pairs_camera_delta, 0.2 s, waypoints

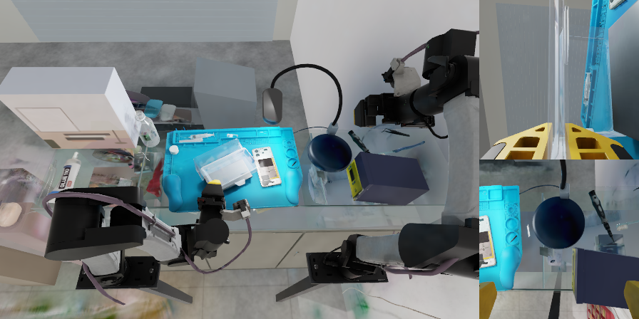R 336 -97 609, -5 7 100, 100 0 5, 94. L -63 71 721, 11 -80 59, 4 60 80, 8. Camera 762, 2 -52 -85

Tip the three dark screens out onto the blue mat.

R: rotation rx=+0.1 ry=+0.0 rz=+0.0 grip=+1 | L: position x=+4 y=+3 z=+3 rotation rx=-0.5 ry=+0.3 rz=+1.4 grip=-8
